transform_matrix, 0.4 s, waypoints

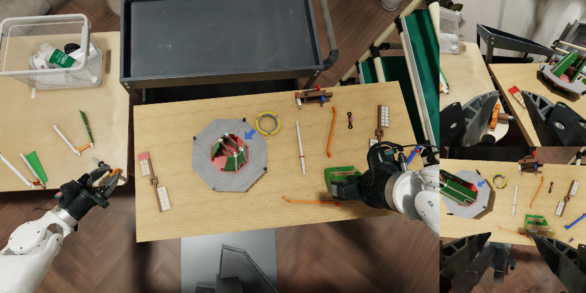R 350 -282 265, 20 9 -98, 12 -99 -6, 75. L 429 350 85, 74 -55 -38, -48 -83 29, 40. Camera 308 22 861, 24 -1 -97, -4 -100 0
right matrix: 0.973 0.118 0.197 0.350 0.103 -0.991 0.085 -0.282 0.205 -0.062 -0.977 0.265; gripper: 0.075
left matrix: 0.473 -0.475 0.742 0.429 0.034 -0.831 -0.555 0.350 0.880 0.288 -0.377 0.085; gripper: 0.040

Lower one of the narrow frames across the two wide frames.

left matrix: 0.402 -0.044 0.915 0.493 0.134 -0.985 -0.107 0.457 0.906 0.166 -0.390 0.047
